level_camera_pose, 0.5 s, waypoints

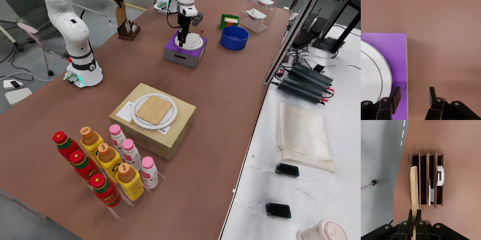R -380 630 1417, 2 100 -4, 98 -3 -21, 7. L 51 668 1070, -1 99 -12, -35 -12 -93, 45. Camera 841, 5 80 59, 100 -6 0
R405657604502600496598497479007 L513667518499599488465488407045

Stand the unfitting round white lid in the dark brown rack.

R405656609504600498597496477000 L512667517496599489464489407045
